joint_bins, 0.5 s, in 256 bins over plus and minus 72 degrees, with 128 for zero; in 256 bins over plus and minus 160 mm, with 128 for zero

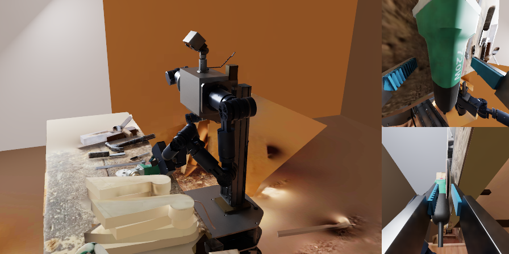R joints 79 -93 11 62 -117 -63 29, 302 -9 20, 91 41 0, 0 0 -100, 21. L joints -87 -87 131 -136 -21 91 -62, 404 145 52, 22 -66 -71, 13 -70 70, 91. Torso joints 529. Base. Camera 828 1749 886, -34 -87 -34, -93 37 0

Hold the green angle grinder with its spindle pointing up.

129 128 128 128 128 128 128 56 127 128 127 131 126 126 129 252 128 128 128 128
